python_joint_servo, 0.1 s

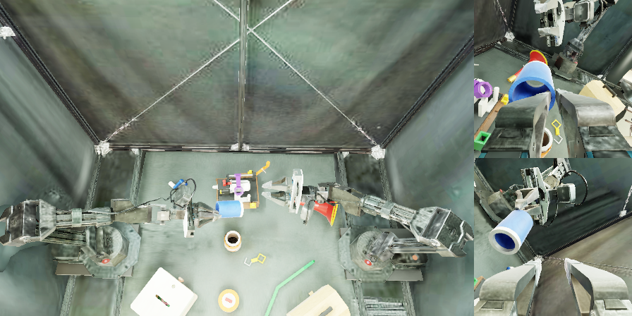R joints -38 -17 50 -54 -49 -19, 138 -77 296, 0 100 0, 48 -1 88, 27. L joints 16 -24 54 33 -21 -51, 68 71 255, 8 -97 -23, -91 -16 37, 4. Camera -229 12 1245, 45 0 -89, 2 -100 1
right.servo_j([-0.669, -0.294, 0.879, -0.940, -0.854, -0.328])
right.gripper.move(0.027)
left.servo_j([0.271, -0.425, 0.946, 0.575, -0.361, -0.893])
left.gripper.move(0.004)

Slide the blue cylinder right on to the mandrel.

right.servo_j([-0.679, -0.282, 0.884, -0.947, -0.872, -0.317])
right.gripper.move(0.025)
left.servo_j([0.373, -0.337, 0.919, 0.642, -0.577, -0.972])
left.gripper.move(0.000)
